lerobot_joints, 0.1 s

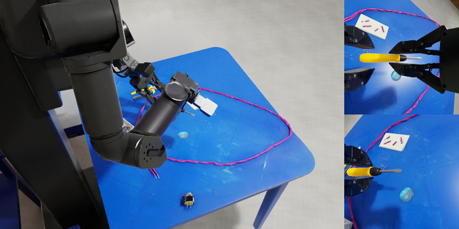R joints -3 -24 42 -101 -123 -1 -63, 294 -7 119, 6 42 -90, -79 -54 -30, 21. L joints 0 44 -62 -120 12 44 18, 256 48 116, 53 -36 -77, -79 -53 -30, 41. Camera -17 -745 1040, 23 59 -77, 93 -36 0
{"right_j1.pos": -3.4, "right_j2.pos": -24.2, "right_j3.pos": 41.9, "right_j4.pos": -101.3, "right_j5.pos": -123.4, "right_j6.pos": -0.7, "right_j7.pos": -62.9, "right_grip.pos": 20, "left_j1.pos": -0.1, "left_j2.pos": 43.7, "left_j3.pos": -61.7, "left_j4.pos": -120.4, "left_j5.pos": 11.6, "left_j6.pos": 43.7, "left_j7.pos": 18.4, "left_grip.pos": 40}

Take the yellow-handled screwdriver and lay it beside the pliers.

{"right_j1.pos": -3.4, "right_j2.pos": -24.2, "right_j3.pos": 41.9, "right_j4.pos": -101.3, "right_j5.pos": -123.4, "right_j6.pos": -0.7, "right_j7.pos": -62.9, "right_grip.pos": 0, "left_j1.pos": -0.8, "left_j2.pos": 42.6, "left_j3.pos": -61.9, "left_j4.pos": -118.9, "left_j5.pos": 11.3, "left_j6.pos": 43.2, "left_j7.pos": 18.0, "left_grip.pos": 39}
